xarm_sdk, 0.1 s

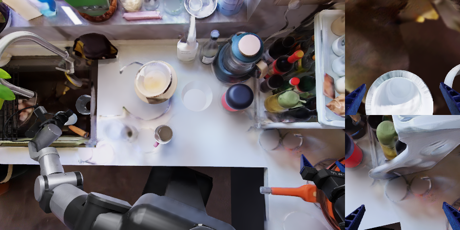R 340 -326 512, 56 10 -82, 17 -99 0, 103. L 120 742 103, 30 44 -85, 84 -55 1, 103. Camera 285 108 1149, 4 7 -100, 35 -94 -5
right.set_servo_cartesian([340.5, -326.2, 511.8, 179.8, -34.7, 10.0])
right.set_gripper_position(846)
left.set_servo_cartesian([119.9, 741.6, 103.2, 179.7, -32.2, 56.8])
left.set_gripper_position(846)

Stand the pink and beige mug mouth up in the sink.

right.set_servo_cartesian([340.5, -326.2, 511.8, 179.9, -34.7, 9.9])
right.set_gripper_position(849)
left.set_servo_cartesian([113.0, 733.9, 130.7, 179.9, -32.0, 56.5])
left.set_gripper_position(816)
